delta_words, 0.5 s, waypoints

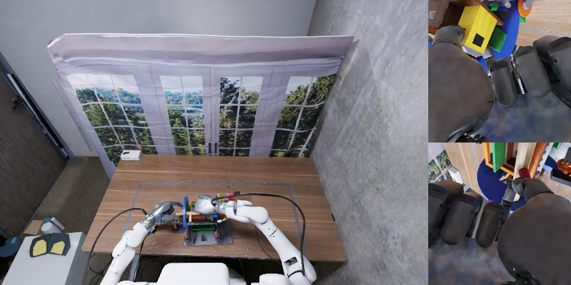R -87 1072 549, -11 91 39, 79 32 -52, 0, tips -62 -159 218, -63 -163 221, -35 -148 128, -15 -150 123, 1 -156 117. L -188 1144 585, 77 64 3, -4 0 100, 28, tips -57 152 219, -57 189 220, -27 155 120, -5 155 118, 13 161 109. Camera 1312, -1 71 70, 100 1 0

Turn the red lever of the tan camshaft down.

R right 2 down 10 near 16 tipaway 0t500500500i500500500m500500500 L right 0 tipaway 0 close 6t500500500i500501500m500500500l500500500
